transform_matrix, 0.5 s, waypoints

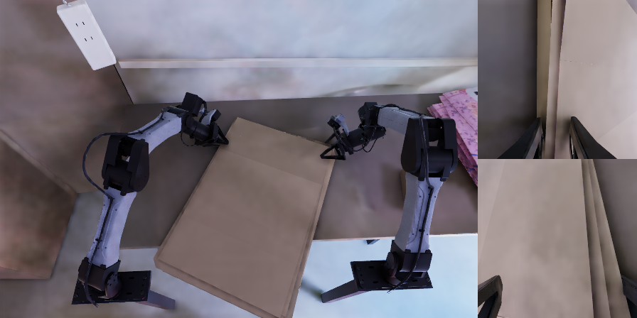R 420 -290 36, -1 81 -59, 80 -35 -49, 92. L 479 78 25, 3 -70 -71, -24 -70 67, 24. Camera -113 32 863, 52 -1 -85, -4 -100 -1
right matrix: 0.605 0.796 -0.010 0.420 0.477 -0.352 0.805 -0.290 0.637 -0.492 -0.593 0.036; gripper: 0.092
left matrix: 0.970 -0.241 0.033 0.479 -0.150 -0.699 -0.700 0.078 0.192 0.674 -0.714 0.025; gripper: 0.024

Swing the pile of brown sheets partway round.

right matrix: 0.759 0.635 -0.146 0.319 0.518 -0.452 0.726 -0.306 0.395 -0.627 -0.672 0.036
left matrix: 0.928 -0.370 -0.042 0.446 -0.277 -0.611 -0.741 0.015 0.249 0.699 -0.670 0.025; gripper: 0.018
